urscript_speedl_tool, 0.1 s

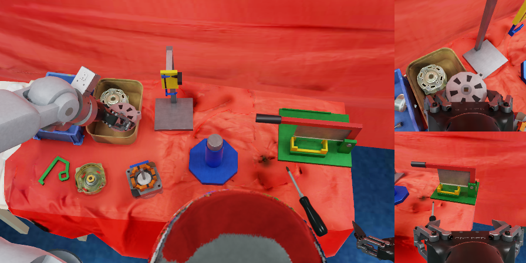R 401 967 285, -13 58 81, 99 3 14, 102. L -200 1009 572, 32 87 38, 81 -4 -58, 82. Camera 1107, 0 89 46, 100 0 0

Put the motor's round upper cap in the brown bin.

speedl(in_tool([0.000, 0.000, 0.000, 0.00, 0.00, 0.00]), a=5) # right
rq_move(0) # right
speedl(in_tool([0.000, -0.060, 0.001, 0.16, -0.06, -0.12]), a=5) # left
rq_move(153) # left
